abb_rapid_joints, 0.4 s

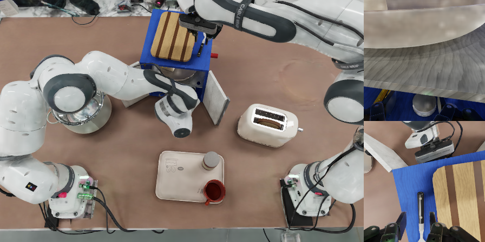R joints 35 24 11 -72 -4 95 -114, 496 -54 365, 0 0 -100, 32 95 0, 36. L joints -31 47 -33 -111 116 110 -142, 477 24 52, 90 1 -45, 1 -100 0, 63. Camera -89 23 1036, 35 0 -94, -1 -100 0
T_ROB_R: MoveAbsJ [34.7,23.9,10.8,-71.7,-4.2,95.3,-113.8], vmax, fine, tool0;
T_ROB_R: g_MoveTo 36.4;
T_ROB_L: MoveAbsJ [-31.1,46.8,-33.0,-111.3,115.9,109.5,-141.7], vmax, fine, tool0;
T_ROB_L: g_MoveTo 62.6;

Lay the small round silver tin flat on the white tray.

T_ROB_R: g_MoveTo 35.6;
T_ROB_L: MoveAbsJ [-31.8,50.4,-31.8,-107.0,117.0,110.2,-140.8], vmax, fine, tool0;
T_ROB_L: g_MoveTo 62.0;
